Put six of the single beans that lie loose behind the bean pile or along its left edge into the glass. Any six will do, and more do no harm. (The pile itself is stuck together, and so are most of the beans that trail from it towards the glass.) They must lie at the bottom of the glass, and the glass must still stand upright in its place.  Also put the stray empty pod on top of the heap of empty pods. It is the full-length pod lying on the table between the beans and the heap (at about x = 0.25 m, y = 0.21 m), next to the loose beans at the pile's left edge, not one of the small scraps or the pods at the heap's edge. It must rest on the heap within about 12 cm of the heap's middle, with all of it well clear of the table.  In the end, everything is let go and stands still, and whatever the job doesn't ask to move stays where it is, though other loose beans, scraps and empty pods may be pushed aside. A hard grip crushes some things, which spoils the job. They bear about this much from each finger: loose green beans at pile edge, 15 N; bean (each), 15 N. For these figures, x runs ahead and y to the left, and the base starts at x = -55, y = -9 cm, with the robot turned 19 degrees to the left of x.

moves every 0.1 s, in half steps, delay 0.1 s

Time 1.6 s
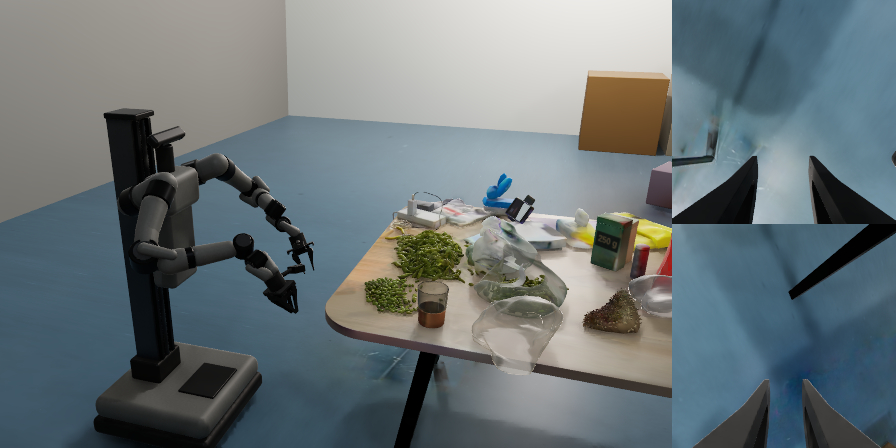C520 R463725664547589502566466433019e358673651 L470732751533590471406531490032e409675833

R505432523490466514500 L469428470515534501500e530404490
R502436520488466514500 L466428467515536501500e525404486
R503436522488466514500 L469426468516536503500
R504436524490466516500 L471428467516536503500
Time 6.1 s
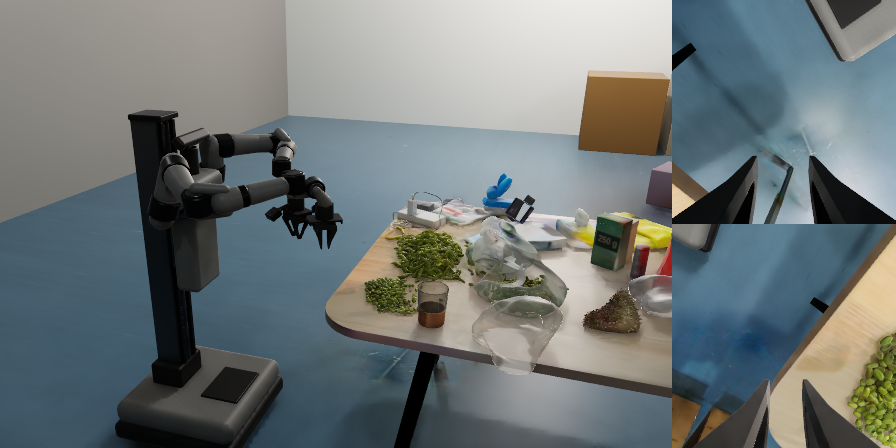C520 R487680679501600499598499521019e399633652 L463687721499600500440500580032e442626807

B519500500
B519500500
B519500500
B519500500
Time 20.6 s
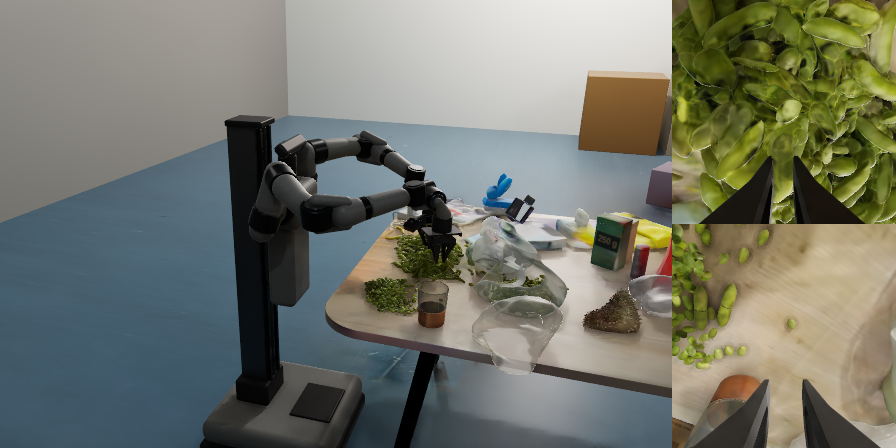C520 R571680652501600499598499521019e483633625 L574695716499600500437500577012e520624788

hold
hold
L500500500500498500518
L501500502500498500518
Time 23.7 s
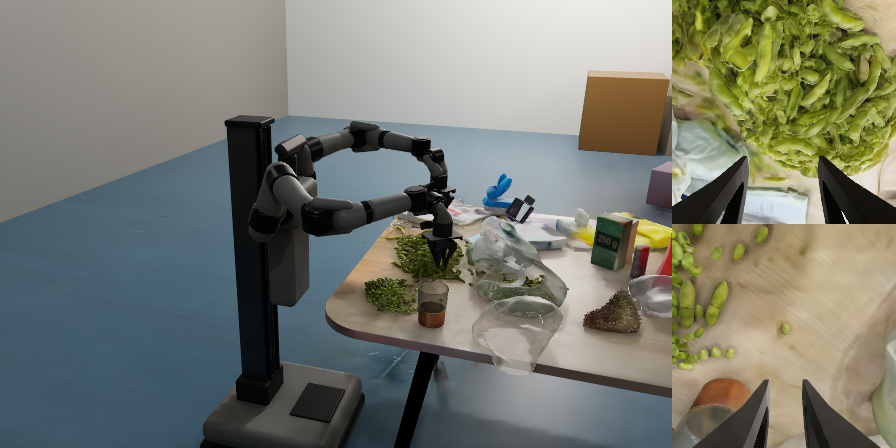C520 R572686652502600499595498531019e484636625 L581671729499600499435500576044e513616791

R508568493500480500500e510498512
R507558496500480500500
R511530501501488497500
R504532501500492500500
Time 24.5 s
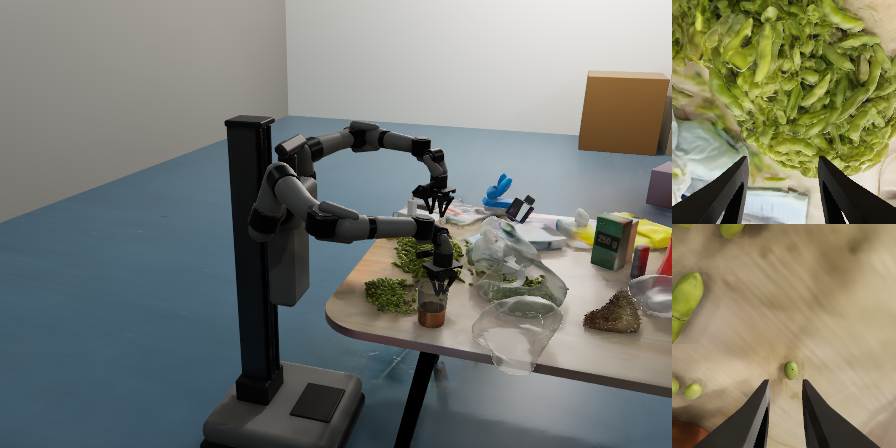C520 R573706650500600499588500547019e487639627 L581671729499600499435500576044e513616791

R503516503
R501518497500496500500
R499520498
R500520500e507496508
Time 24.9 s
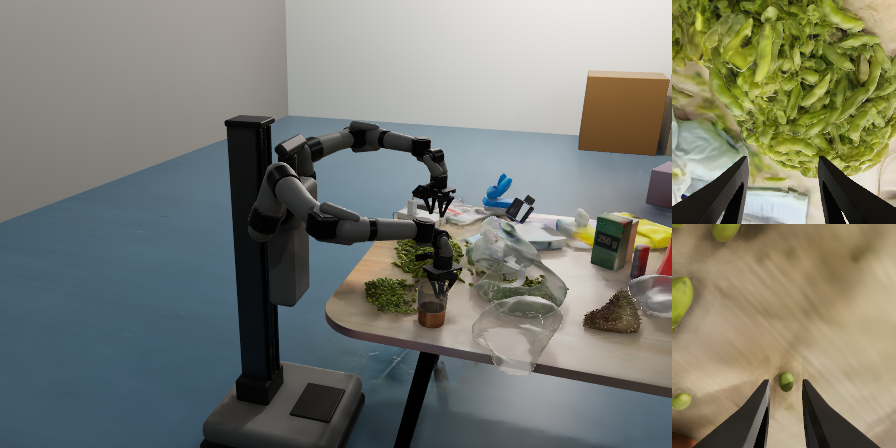C520 R573708650501600499587499549019e487639627 L581671729499600499435500576044e513616791

R502518499500496500500e507492508
R500508500
R501502504
R499502504
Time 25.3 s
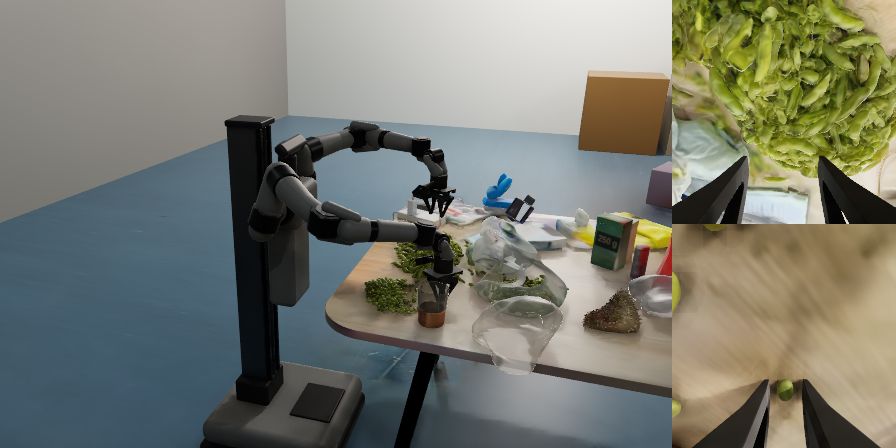C520 R574711650501600499586499550019e488639628 L581671729499600499435500576044e513616791

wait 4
R499502503500500500489
R498502501500500500489
R499476498500500500495
R499450498
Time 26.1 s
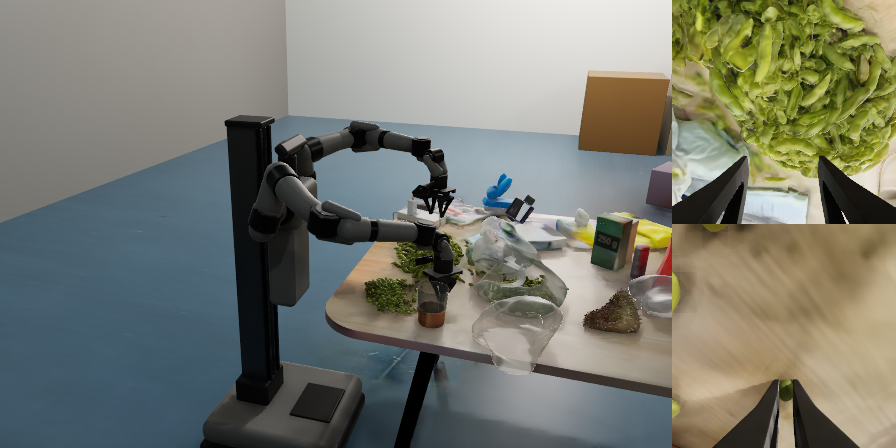C520 R574710650502600500586499551008e488638628 L581671728499600499435500576044e513616791

R495412485497516499500
R493386473497532499500
R488380443497540499500
R479390429497540499500e456432499
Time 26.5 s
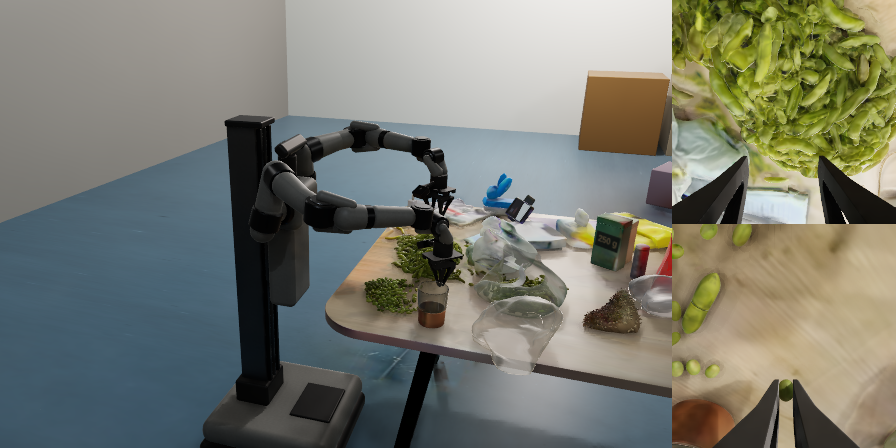C520 R572695648501600500592499539008e484631628 L581671728499600499435500576044e513616791

R484440449497524499500e469454501
R495474477496508499500
R498502492
R497504497
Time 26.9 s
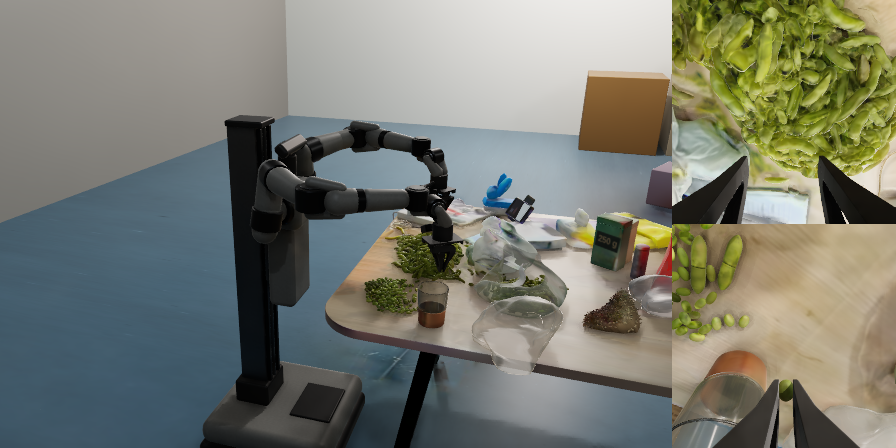C520 R571682641503600499596498527008e479623628 L581671728499600499435500576044e514616791

R496502495
R496502495
R498500494
R499500496
hold
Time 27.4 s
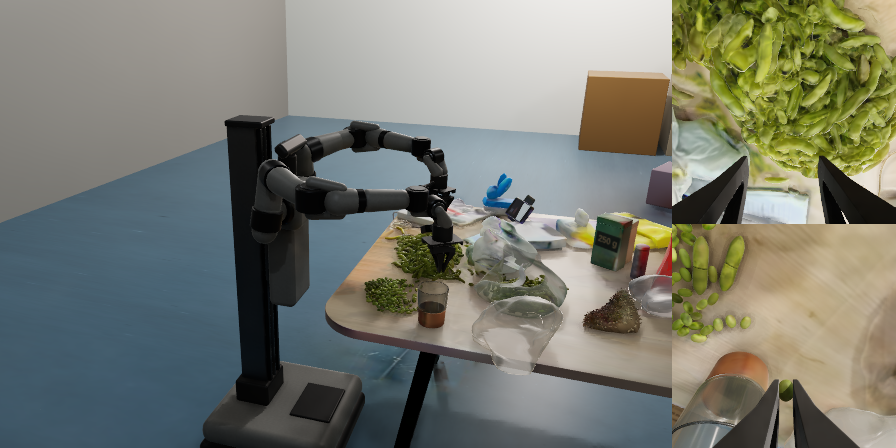C520 R570683641502600499596498526008e479623628 L581671728499600499435500576044e514616791

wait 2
R489482472
R479464446
R474472426
R476486424
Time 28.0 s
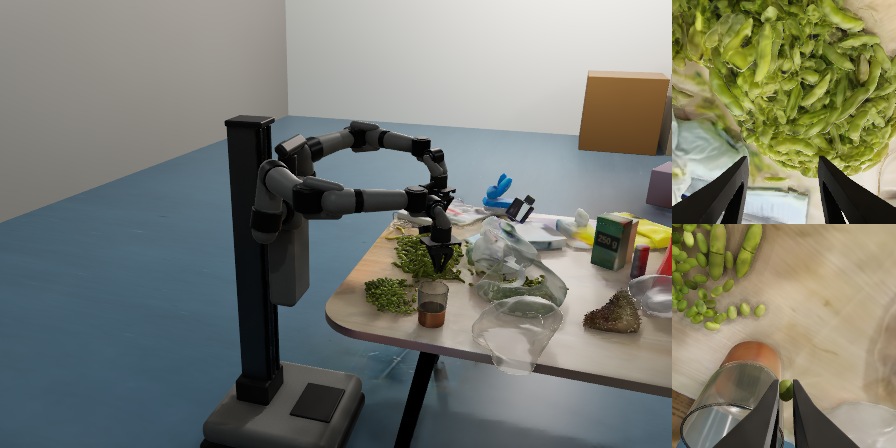C520 R567681635500600498596500526008e477623627 L581671729499600499435500576044e513616791

R476500436
R479524446e484496495
R482544455e489500497
R485546465
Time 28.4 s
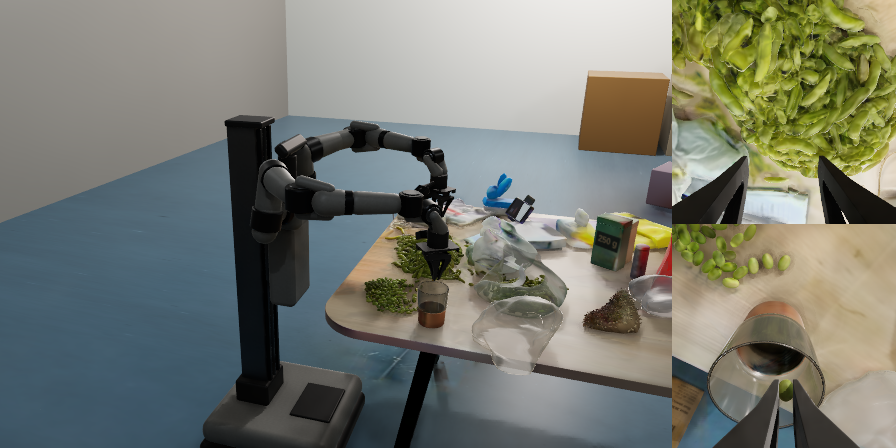C520 R563682622501600498597500526008e473622625 L581671729499600499435500576044e513616791

R494522481
R498524492
R501530497
R502532499
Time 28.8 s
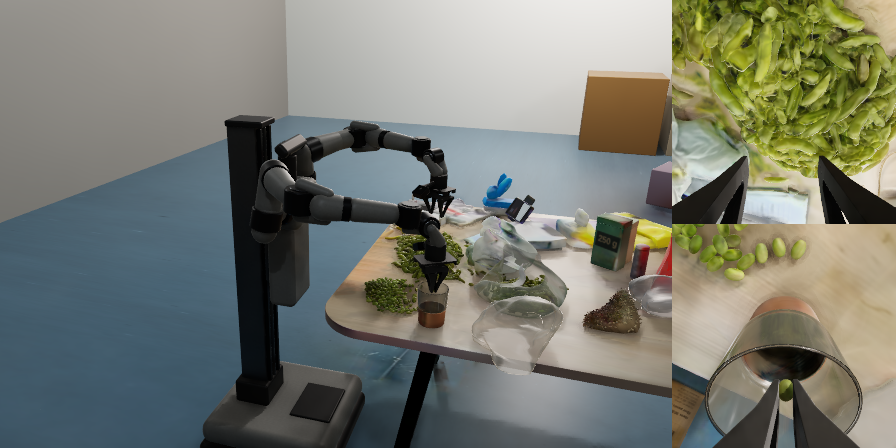C520 R562688619501600499597499525008e472623624 L581671728499600499435500576044e513616791

R498532501
R501522502
R502516499
R502516499
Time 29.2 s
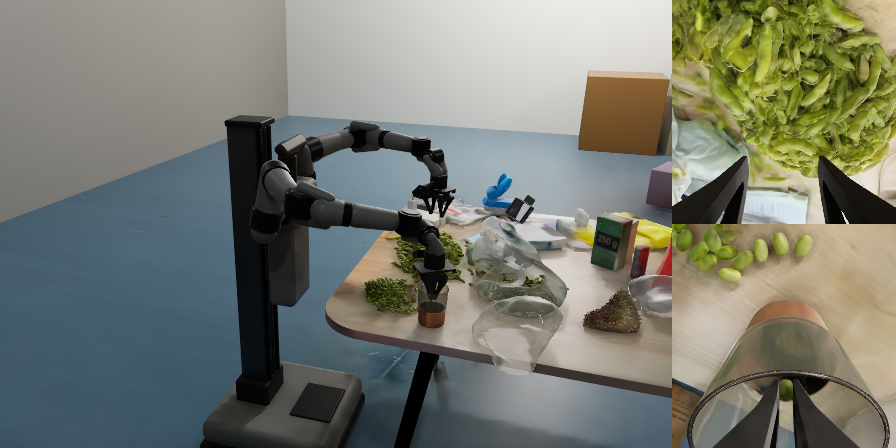C520 R562693618501600499597499525008e473625623 L581671728499600499435500576044e513616791

R500518500
R501518502e504498505
R503514501e504496507
R505504503501500497507
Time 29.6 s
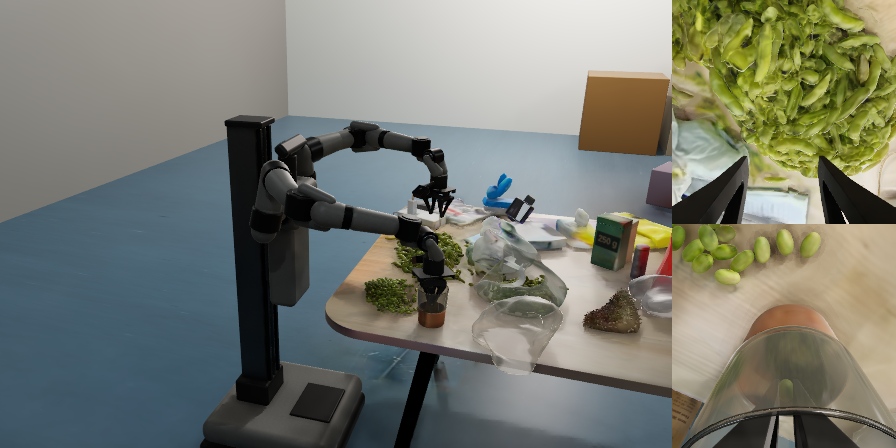C520 R561698618500600498597500525008e473626623 L581671728499600499435500576044e513616791

R506494505501500497507
R506494505501498497505
R505494503
R503494503
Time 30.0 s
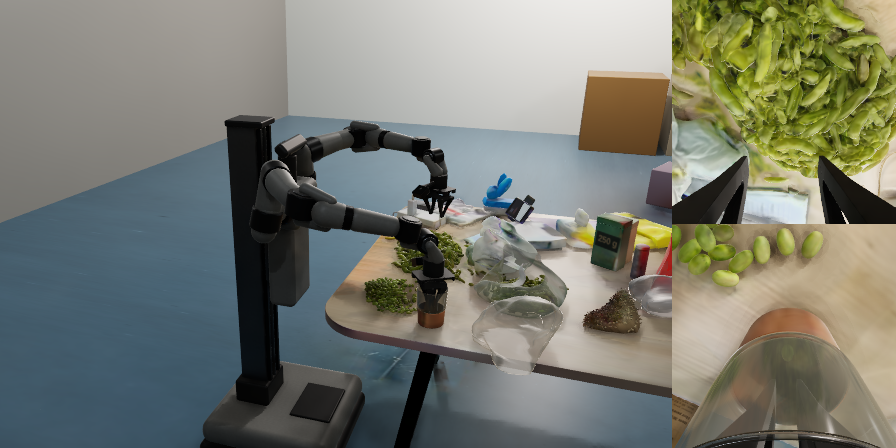C520 R561699618500600499597500525012e474626624 L581671728499600499435500576044e513616791

R503496503
R504494505
R503498503
hold
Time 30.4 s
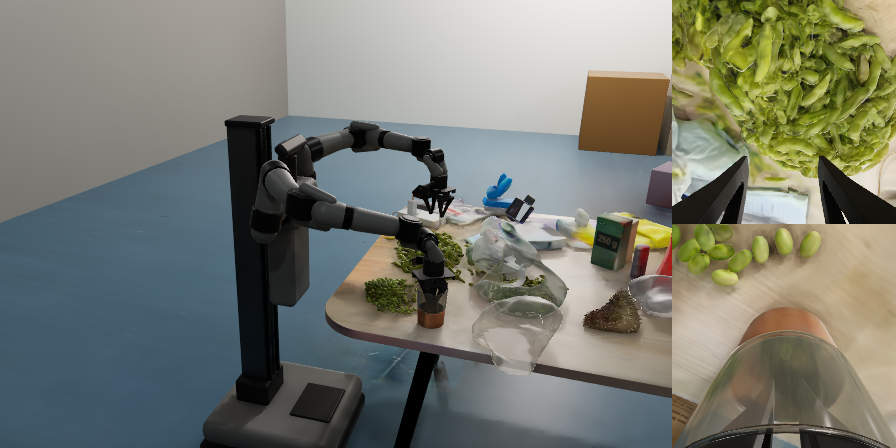C520 R561698618501600499597500525014e473626624 L581671728499600499435500576044e513616791

hold
hold
R501464502500504500500
R499430504
R500406519497518499507
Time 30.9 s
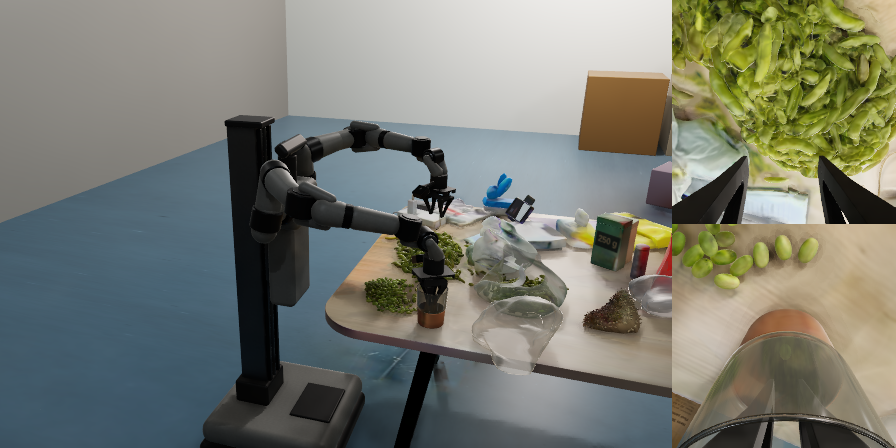C520 R561695619500600500597500525014e473624624 L581671728499600499435500576044e513616791

R502400533497532499507
R499438555498530501500
R496478566498526501500
R494502567501520502500
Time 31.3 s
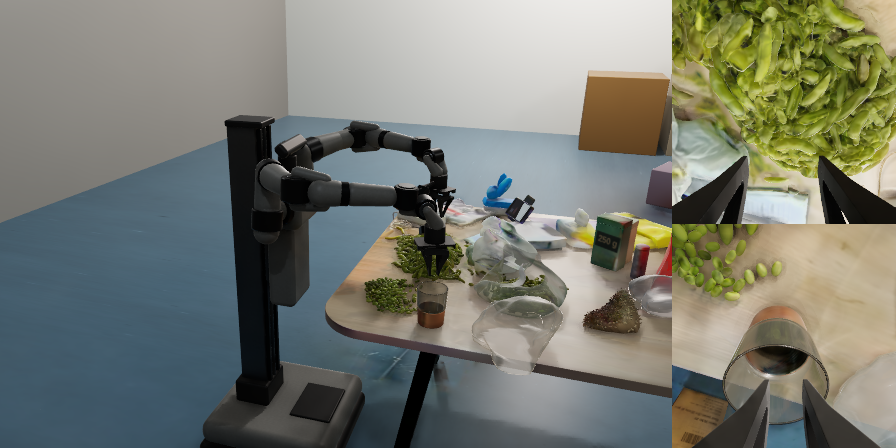C520 R562678626503600498600497505020e470616627 L581671728499600499435500576044e513616791

R498510568501518502500
R500514567500522500500
R500522571500522500500
R499532570498520501500
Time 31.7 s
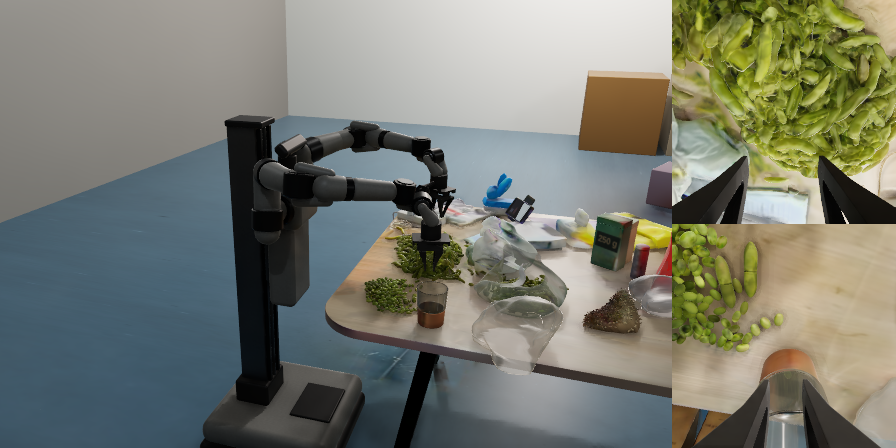C520 R562681640502600499599498489020e472614630 L581671728499600499435500576044e513616791

R500534565498520501500
R498536566501520502500
R497540564501520502500
R497544562501522502500
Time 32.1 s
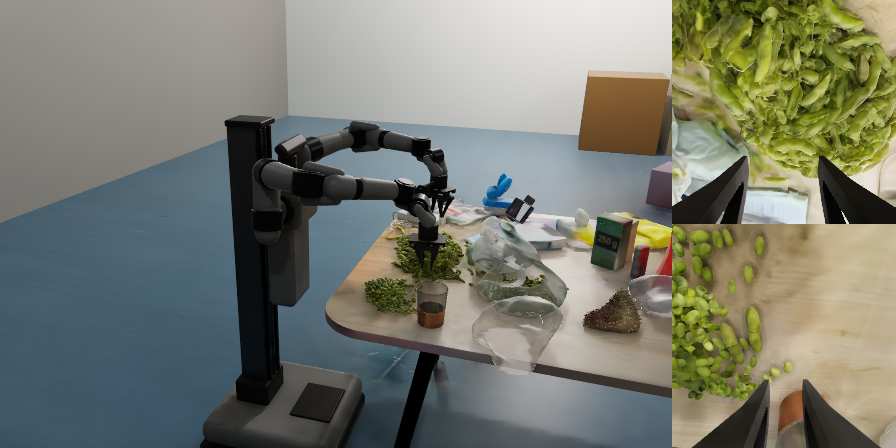C520 R562686653502600498596497474020e478615633 L581671728499600499435500576044e513616791

R495550563501522502500
R494552561501520502500
R494552559501520502500
R496544552501518502500
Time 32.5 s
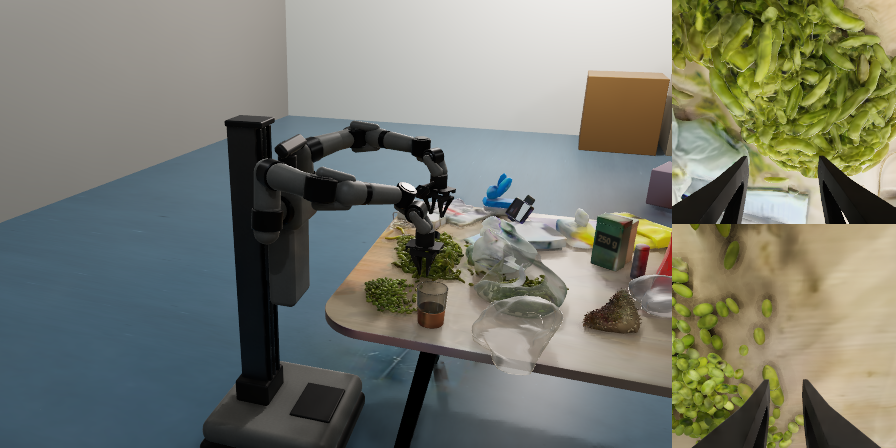C520 R562696664502600498591497458020e486620636 L581671728499600499435500576044e513616791

R496530535501512504500
R497530518501506502500
R499530504
R494532500
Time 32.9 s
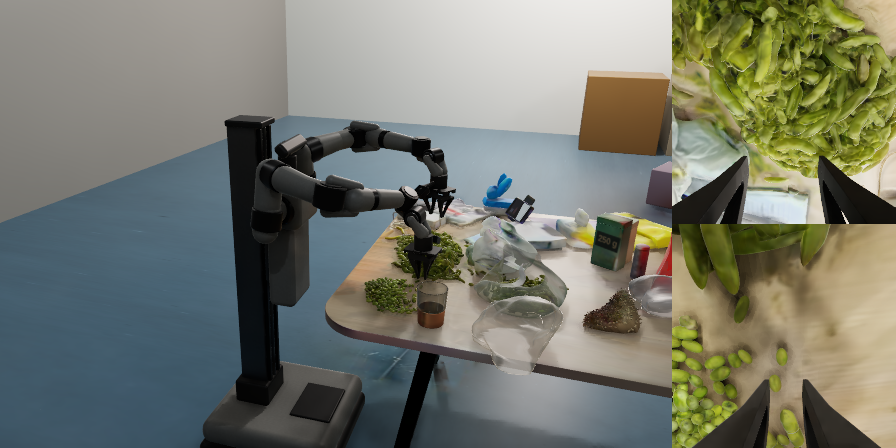C520 R562703670502600498588497453020e491625638 L581671728499600499435500576044e513616791

R494528502501504504500
R496522501
R496520501
R497518499
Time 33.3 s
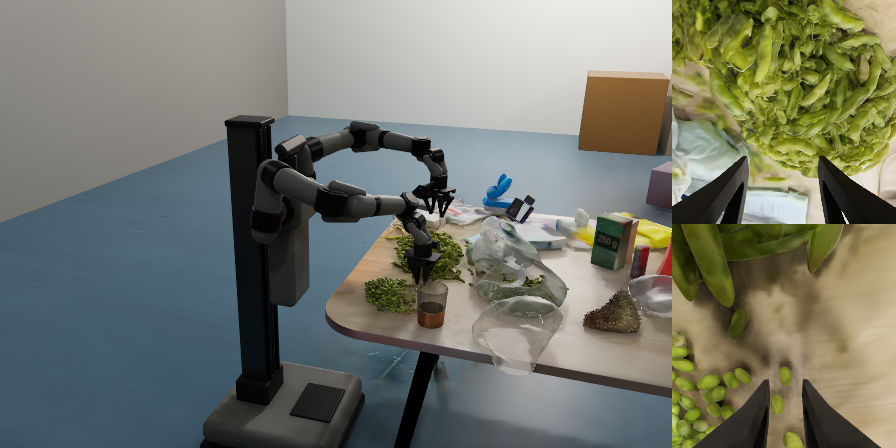C520 R562707671501600499588498452020e492629637 L581671728499600499435500576044e513616791

R497518499
R497518499
R497514497
R497508497
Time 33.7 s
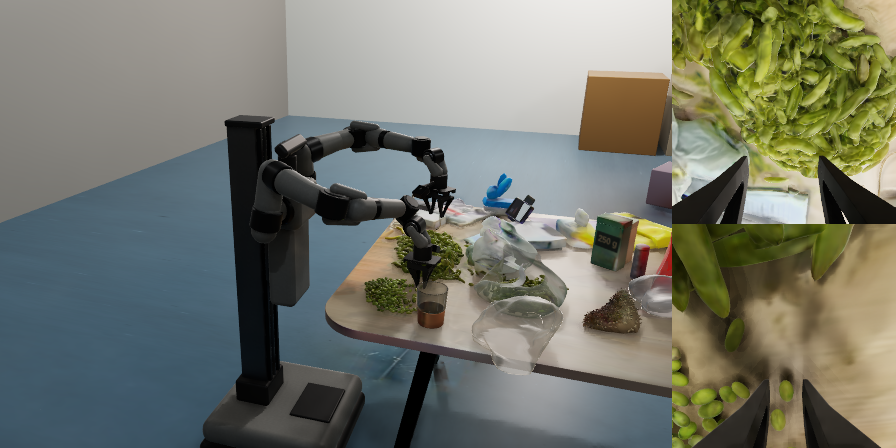C520 R562710671501600499588499452020e493631637 L581671728499600499435500576044e513616791

R499504496
R499504496
R497504497
R496504495
R499502496
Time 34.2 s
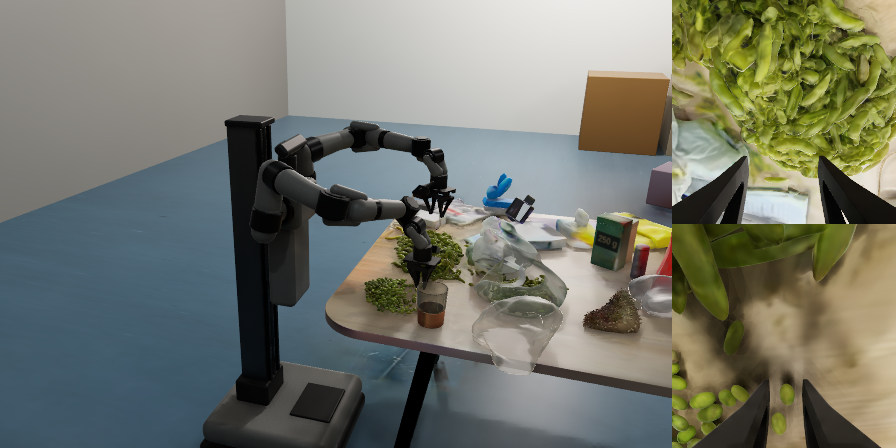C520 R561711671501600499588499452020e493631637 L581671728499600499435500576044e513616791

hold
hold
hold
R499502498500502500488
R499500498500502500488
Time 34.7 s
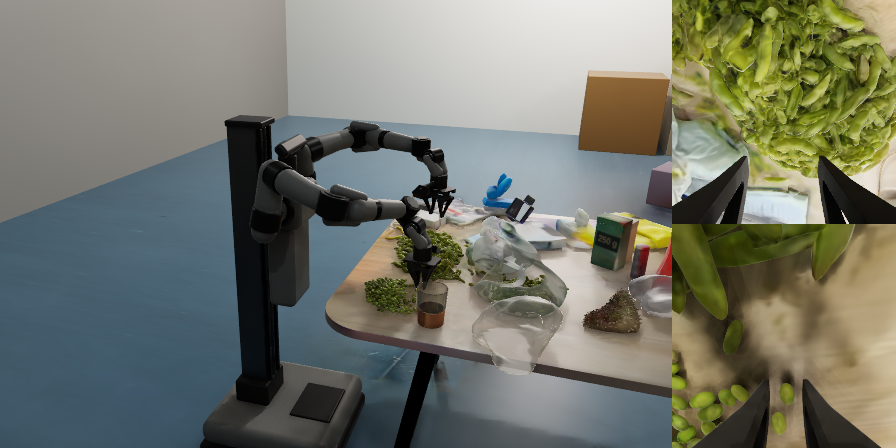C520 R561711671500600499587499451016e493631637 L581671728499600499435500576044e513616791

R500474500499500498495
R500450500
R502412487497506499500
R503386476499514498500
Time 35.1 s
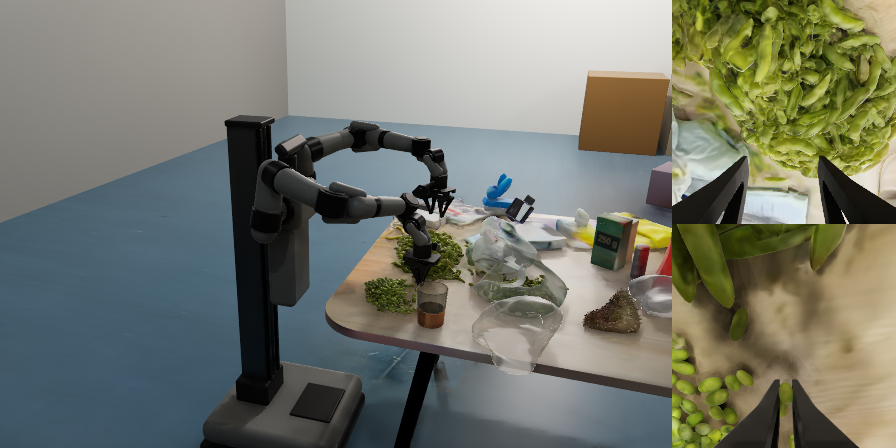C520 R561706670500600498587499450007e492628638 L581671728499600499435500576044e513616791

R506380454499518498500
R504390434499518498500
R504434453499512496500
R503476482
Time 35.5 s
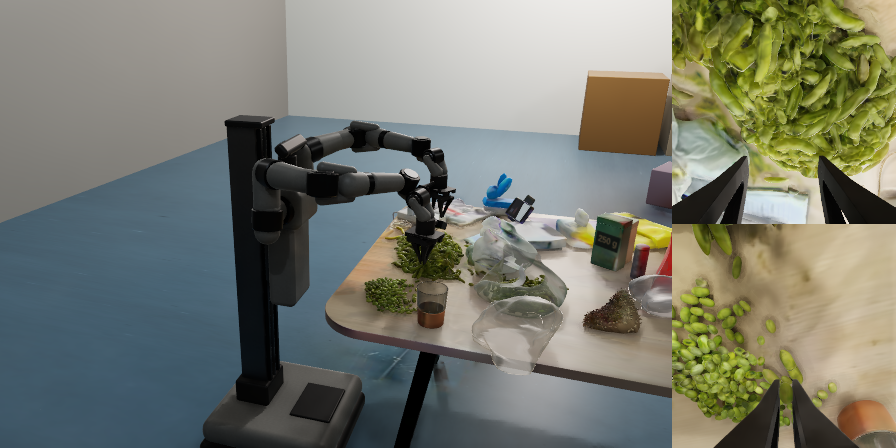C520 R561686664499600499581500441007e486616639 L581671728499600499435500576044e513616791

hold
R499502504
R501502504
R499500504
R501500504
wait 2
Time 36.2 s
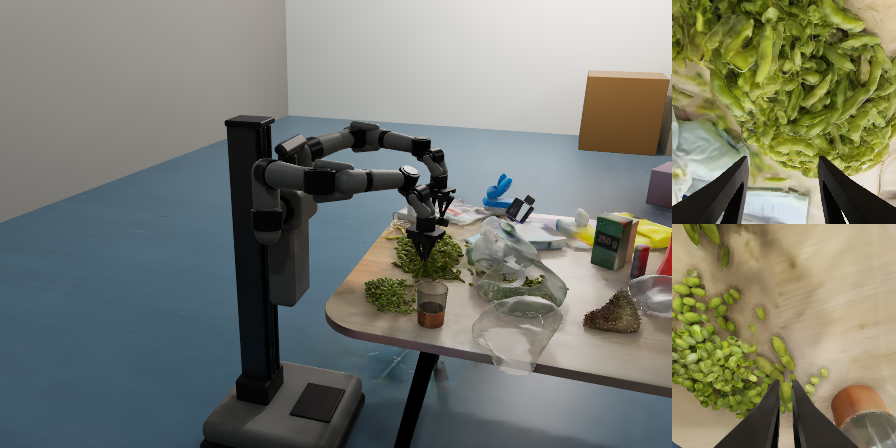C520 R561683661501600499579499439007e484615639 L581671728499600499435500576044e514616791

hold
hold
R501494470
R500488441
R498486429
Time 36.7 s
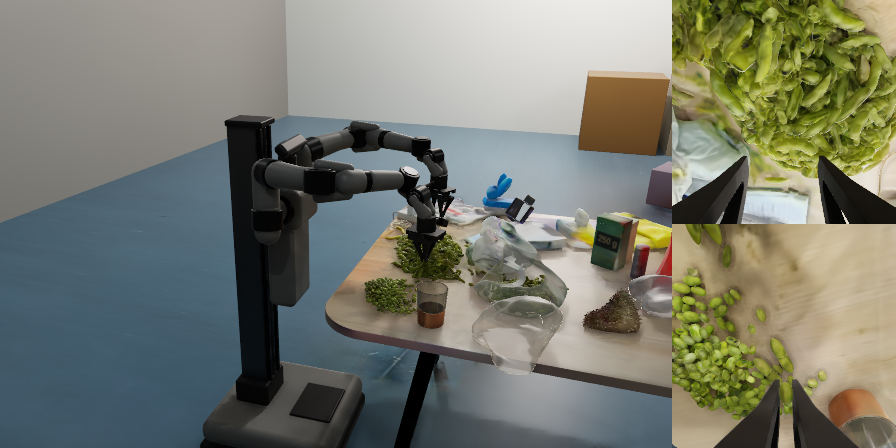C520 R561683659500600499581499442007e484614639 L581671728499600499435500576044e514616791

R502480420
R499482425
R498482421
R498486440
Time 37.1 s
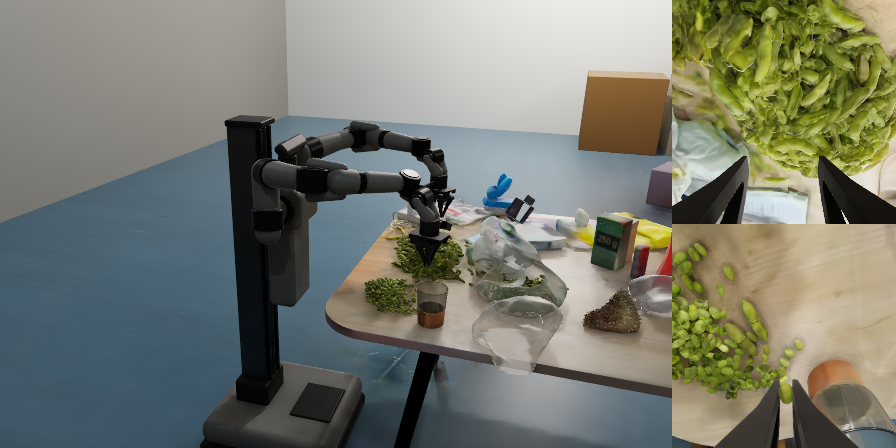C520 R562680646500600499581499441007e479613636 L581671728499600499435500576044e513616791

R498490442
R500494433
R499496418
R495498437
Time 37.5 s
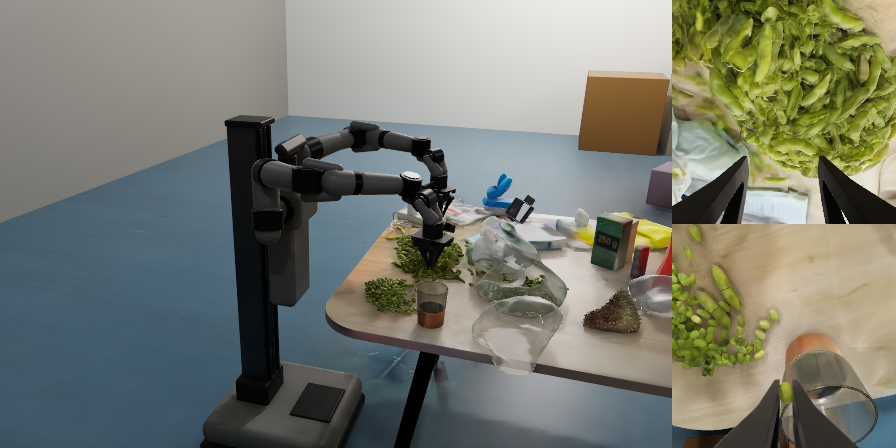C520 R562678636501600498581498442007e477613634 L581671728499600499435500576044e513616791

R494522449
R498538448
R497546444
R498546461
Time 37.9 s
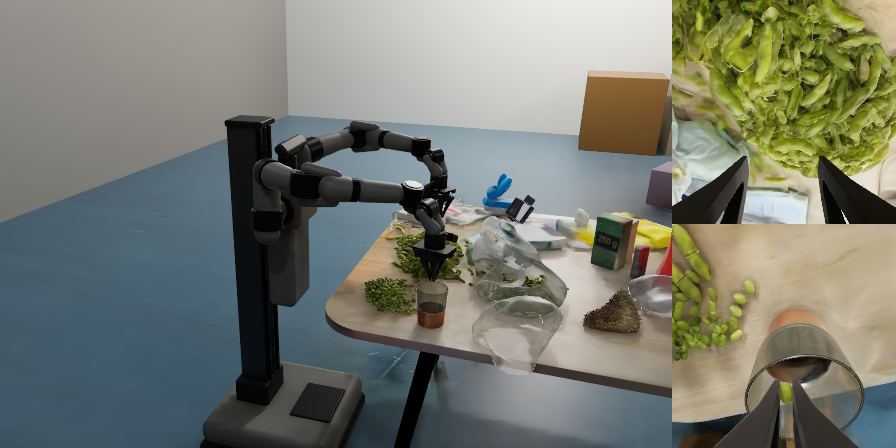C520 R562683623500600499581499441007e476615632 L581671728499600499435500576044e514616791

R498542482
R498536494
R499530496
R499524498
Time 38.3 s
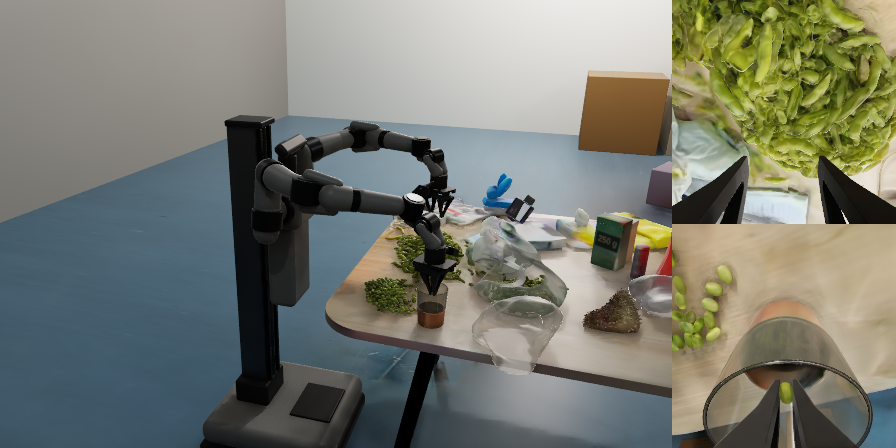C520 R562690619501600498580498440007e476619630 L581671728499600499435500576044e514616791

R500520500
R499518498
R497516499
R497518499
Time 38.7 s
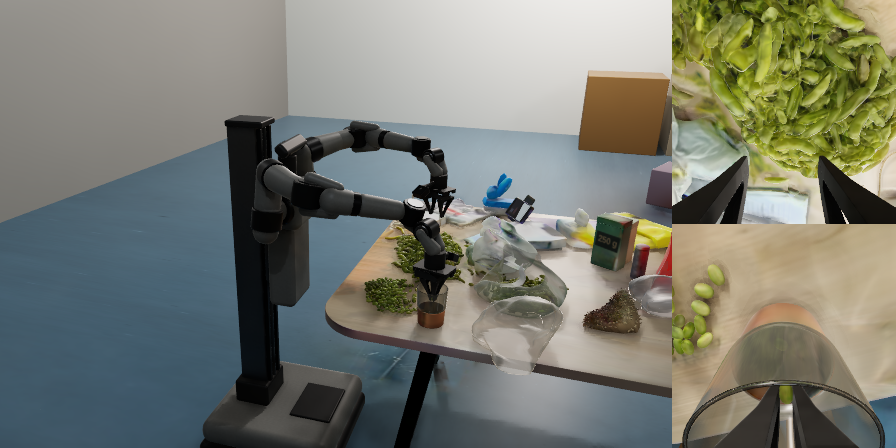C520 R562694618501600498580498440007e477621629 L581671728499600499435500576044e514616791

R498518501
R498514501
R498508501502500499507
R500502500502498499507
